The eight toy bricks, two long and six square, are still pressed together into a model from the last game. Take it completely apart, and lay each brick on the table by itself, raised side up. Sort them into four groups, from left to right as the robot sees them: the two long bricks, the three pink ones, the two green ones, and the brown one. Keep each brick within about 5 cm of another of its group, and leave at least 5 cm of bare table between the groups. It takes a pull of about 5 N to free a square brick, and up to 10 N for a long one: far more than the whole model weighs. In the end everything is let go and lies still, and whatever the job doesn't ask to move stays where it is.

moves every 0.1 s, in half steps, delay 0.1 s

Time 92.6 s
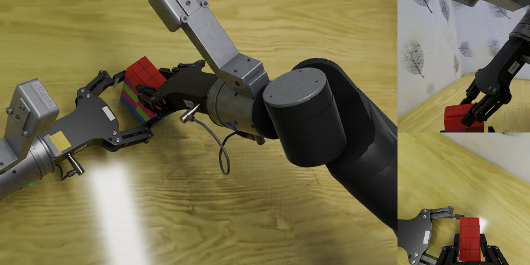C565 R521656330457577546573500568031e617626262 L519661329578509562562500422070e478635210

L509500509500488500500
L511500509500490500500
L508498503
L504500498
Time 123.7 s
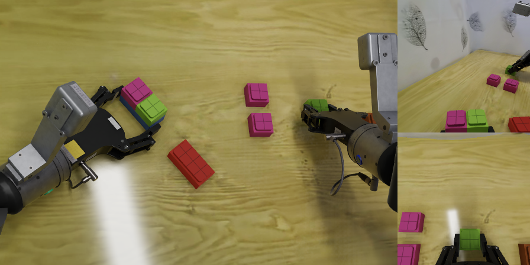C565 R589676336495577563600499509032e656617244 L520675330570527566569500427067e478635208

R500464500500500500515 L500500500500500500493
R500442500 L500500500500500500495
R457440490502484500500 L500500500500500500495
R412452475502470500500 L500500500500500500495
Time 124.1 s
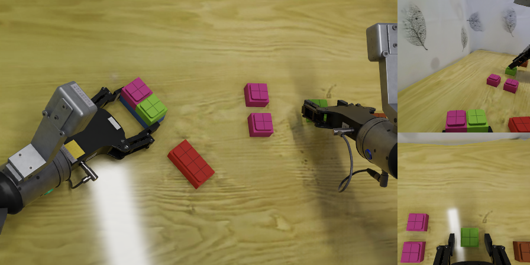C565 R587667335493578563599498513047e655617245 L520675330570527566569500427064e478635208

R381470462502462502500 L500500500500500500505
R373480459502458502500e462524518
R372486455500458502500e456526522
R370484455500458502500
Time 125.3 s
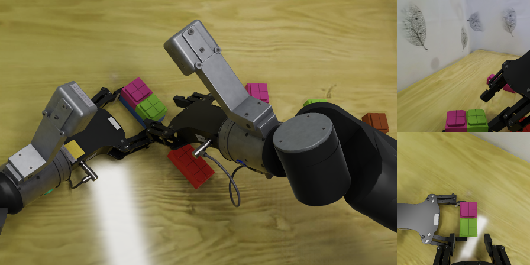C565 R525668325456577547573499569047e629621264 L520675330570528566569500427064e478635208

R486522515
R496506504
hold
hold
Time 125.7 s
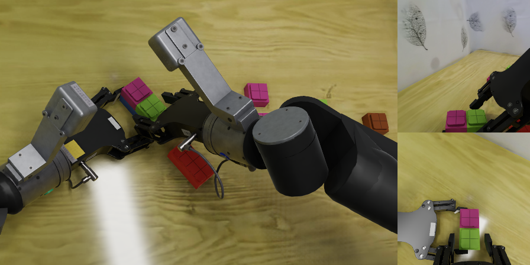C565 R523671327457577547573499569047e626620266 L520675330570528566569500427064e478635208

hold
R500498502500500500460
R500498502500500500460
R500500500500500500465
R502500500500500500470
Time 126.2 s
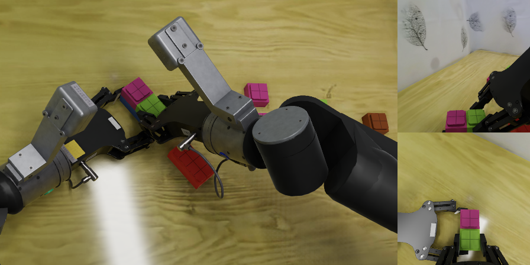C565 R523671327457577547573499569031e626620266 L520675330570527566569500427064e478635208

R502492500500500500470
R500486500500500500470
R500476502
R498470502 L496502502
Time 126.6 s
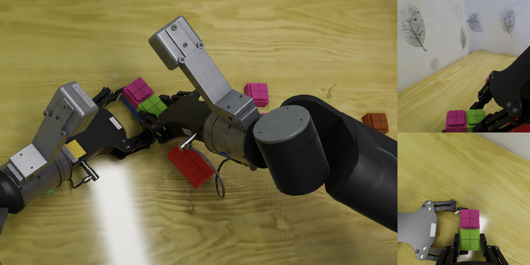C565 R524670327458578547573499568031e626620266 L521674330571527566568501427064e478635208

R496460502 L494506501
R494452501e502484516 L492510501
R490460501e502484516 L488516499
R496482504 L494506499
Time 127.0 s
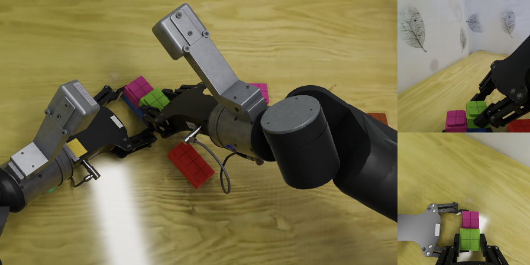C565 R524664327457577547573500568031e627619267 L521675330570527566568501427064e478635208

hold
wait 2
R530500499500508500490
R559498498500516500490
R597502494498528500490
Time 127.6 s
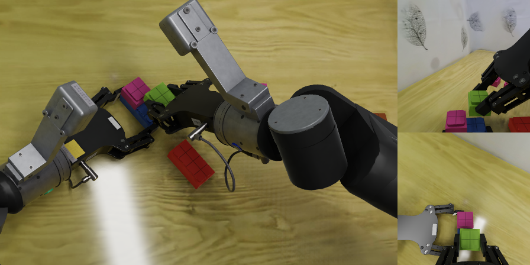C565 R529662327460577550576499564031e631619265 L520675330570528566569500427064e478635208

R620502490498534500490
R632508487498536500490
R632510487498536500490
R634512487498536500490
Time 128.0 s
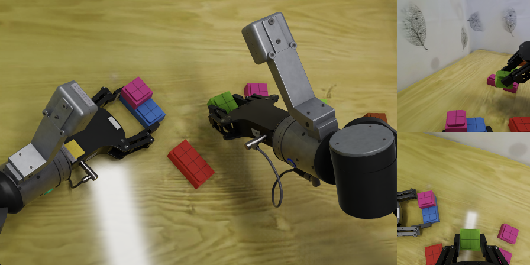C565 R554662326473577558590499543031e644620254 L520675330570528566569500427064e478635208

R634512489500536500490
R636514487500536500490
R636514487498536498490e555484427
R608532489498528498490e534492437
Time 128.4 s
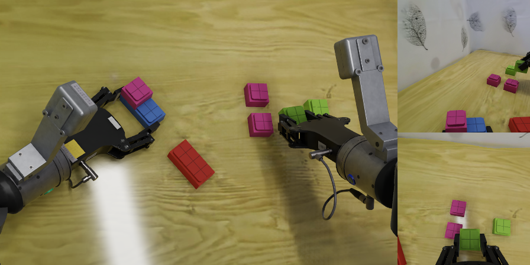C565 R581664325489577563598499518031e656617242 L520675330570528566569500427064e478635208

R575554489498520500490
R541562490496510500490
R519558494
R504534496
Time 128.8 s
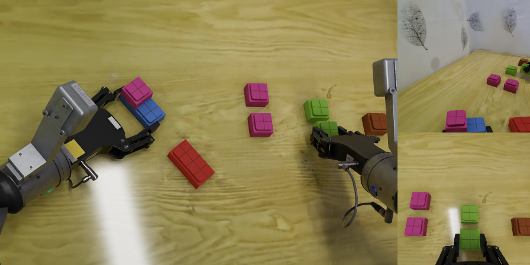C565 R591674325495577564600499509031e659616235 L520675330570528566569500427064e478635208

R498514496
hold
hold
hold
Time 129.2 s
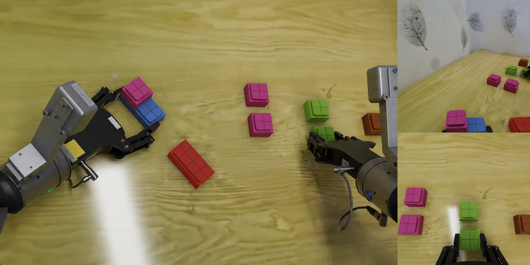C565 R591675324495577563600499509031e659617235 L520675330570528566569500427064e478635208

hold
R500496500500500500518
R500490500500500500518
R496462500500500500515
R496438502
R445440505504482500500
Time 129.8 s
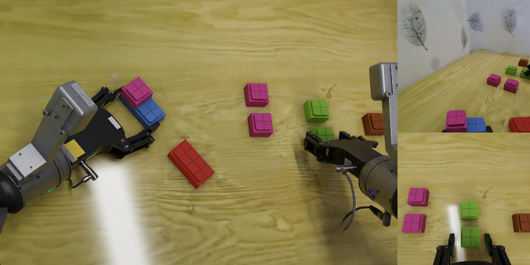C565 R590670323495578562600499508047e658617237 L520675330570528566569500427064e478635208

R399456502504468500500
R368472497502462502500e440538538
R361478498502460502500e432538541
R358486496500460504500
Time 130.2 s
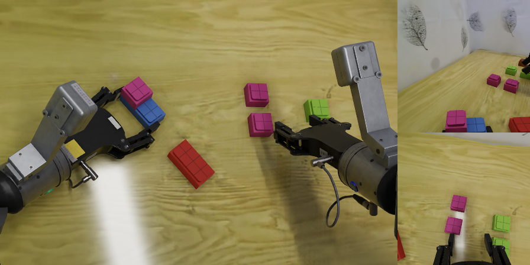C565 R567664323480577560594498534047e650621244 L520675330570528566569500427064e478635208

R359484498500460502500
R363484501500460500500
R361482500502460500500
R374494516502468500500
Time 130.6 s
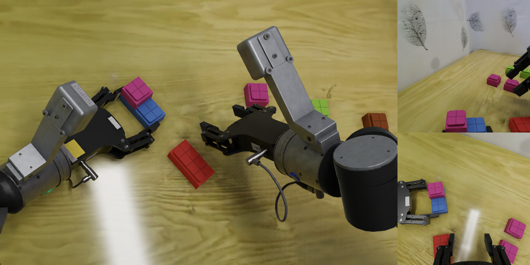C565 R543662322465578552582499557047e638624254 L520675330570528566569500427064e478635208

R387504529502474502500
R419522544502486500500e446472561
R445534553e451476549
R465540545
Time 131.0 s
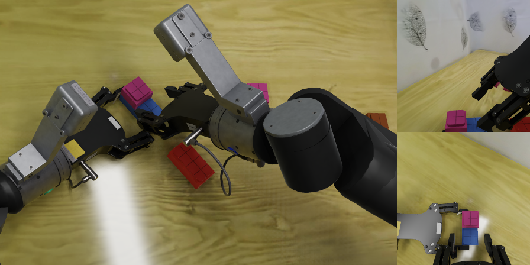C565 R522666329457577547573500568047e625620266 L520675330570528566569500427064e478635208

R473538531
R484524515
R495506506
hold
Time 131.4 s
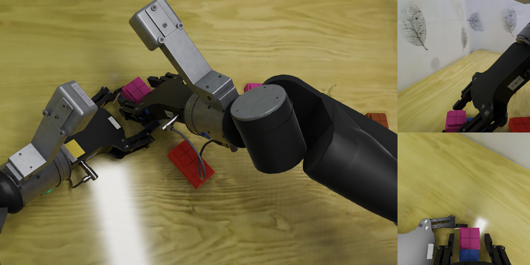C565 R518671333457577547573499568047e620619270 L520675330570528566569500427064e478635208

hold
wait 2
R500500500500500500460
R500500500500500500460
R500500500500500500465
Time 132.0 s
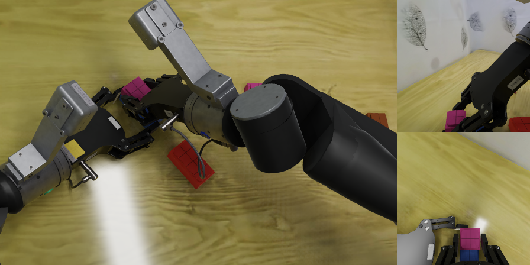C565 R518671333457577547573499568031e620619270 L520675330570528566569500427064e478635208

R500500500500500500469
R500492500500500500469
R500486500500500500469
R498476500
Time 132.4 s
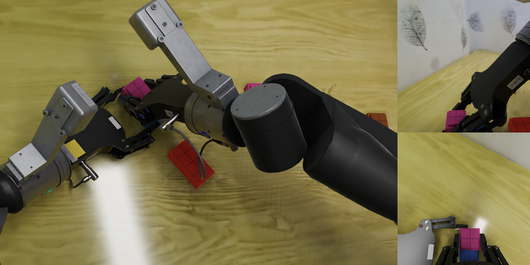C565 R518670333457577547573499568031e620619270 L520675330570527566568501427064e478635208

R498472500 L496504500
R494462499 L494506499
R498460500 L496504498
R498474500e503488512
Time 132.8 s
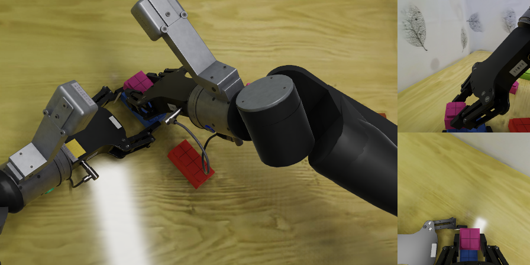C565 R518664333458577547573499568031e620618271 L520675330570527566568500427064e478635208

R496488500e503490510
R504498502
hold
hold
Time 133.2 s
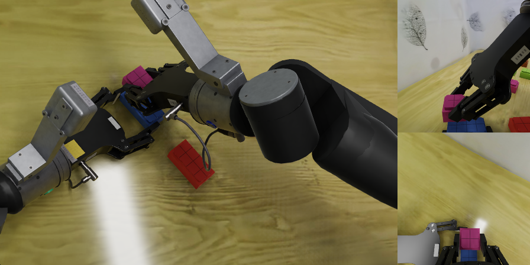C565 R518663333457577547573499568031e621618270 L520675330570528566569500427064e478635208

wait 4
R525500490500510500490
R552500483500522500490
R584504466498534502490
R605506456498540502490
R618512449498544502490 L500478500
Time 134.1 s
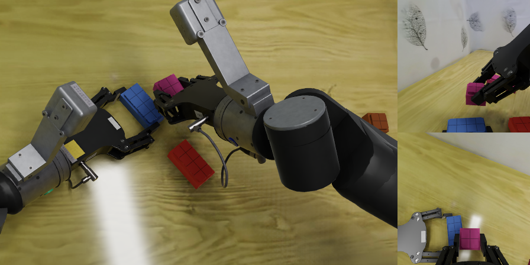C565 R534662329469577556587498550031e627623261 L520675330570528566569500427064e478635207

R620514448498546502490 L500454500
R618518447496544502490 L508448481
R618520447496544502490 L514456459
R590538461498534500490e523522410 L523478430
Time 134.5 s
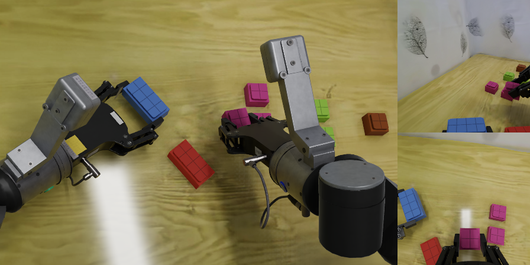C565 R559664320489577563598499519031e636628245 L521667327570528566569501427064e477633201

R561556470498522500490e510520419 L529492414
R528564477496512502490 L534502405
R511560489 L532502405
R505536494 L526510420
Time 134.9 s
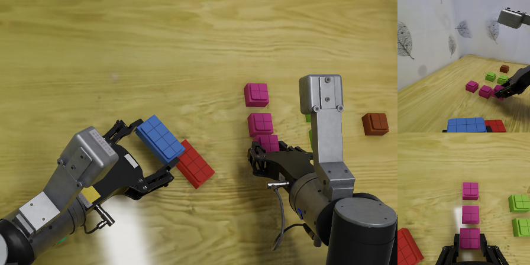C565 R566674317495577564600500509031e639631234 L527665309570528566569501427064e478630187

R504514496e488510479 L522522438
Re482512474 L513530467
R496504496 L509534487
R496502498 L504536498
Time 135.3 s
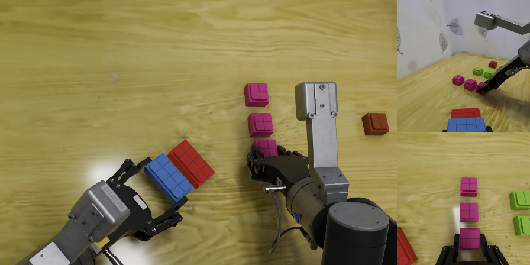C565 R567675316495577564600499509031e638632232 L529671301570528566569501427064e480628180

L504534500
Re487508485 L504520500
Re487508485 L504508500e512506503
R498504496 L504500500e512504501
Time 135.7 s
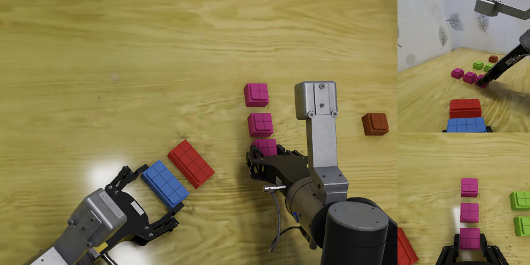C565 R566675316495577564600499509031e637633230 L530675301570528566568501427064e481629181

hold
hold
hold
hold
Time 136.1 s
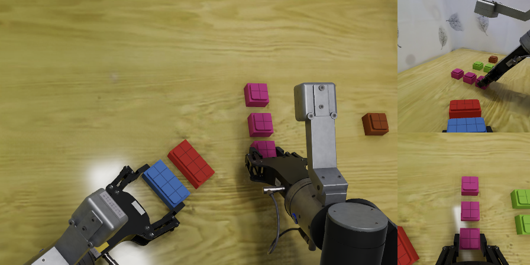C565 R566676316495577564600499509031e636633230 L529675301570528566569501427064e482629181

hold
hold
hold
R500494500500500500517 L498500500500500500514
R500488500500500500517 L498498500500500500507
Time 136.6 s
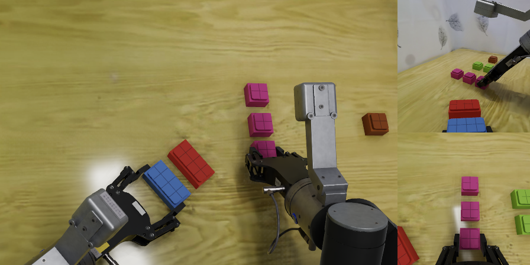C565 R567676316495577564600499509032e636633229 L530675301570528566568500427064e482629181

R500462500500500500515 L491492493500500500505
R500440500e468514479 L485484486
R513412507514500503500e482510462 L472472475
R528402503523502506500 L463460466
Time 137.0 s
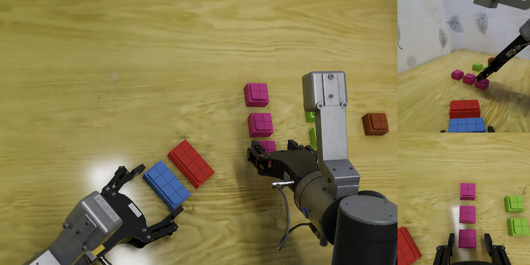C565 R568664317495575566600498509047e635634227 L527671299570527566568500427069e480626177

R534414499526500505500 L454446457
R534430501524500502500e532488461 L450436453
R522464500514500499500e504498462 L458444458
R507494495 L465456464
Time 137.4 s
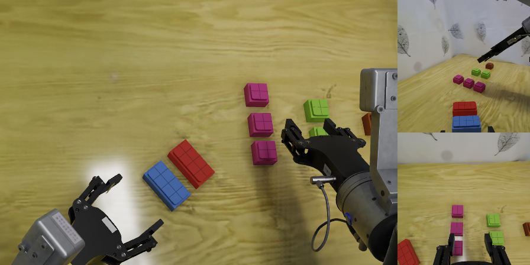C565 R574650318495563577600498508047e638633221 L518660291570527566569500427069e476620170

R498502496 L482478480
L493494493
L500500498
hold
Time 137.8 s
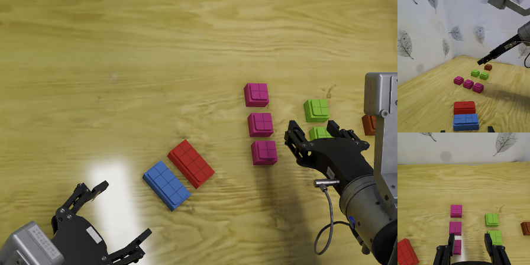C565 R574651317495563577600499508047e638633219 L516657288570527566569501427069e474616166

hold
hold
hold
hold
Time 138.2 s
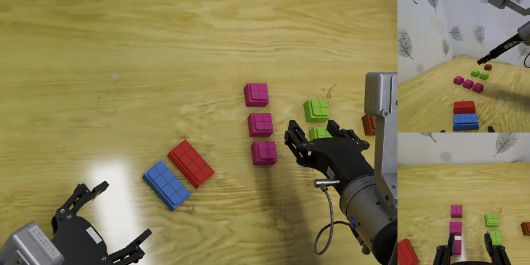C565 R574650317494563577600499508047e638633219 L516657288570528566569500427069e474616166

hold
hold
hold
hold
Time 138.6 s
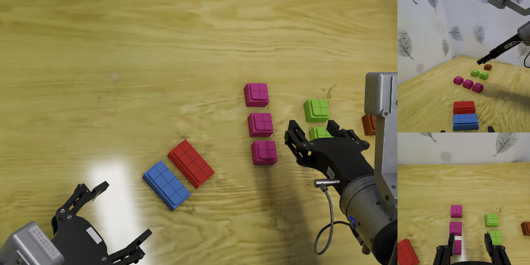C565 R574650317494563577600499508047e638633219 L516657288570528566568500427069e474616166

hold
hold
hold
hold
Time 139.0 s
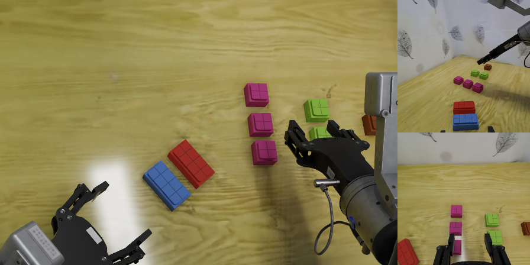C565 R574650317494563577600499508047e638633219 L516657288570528566568500427069e474616166

done
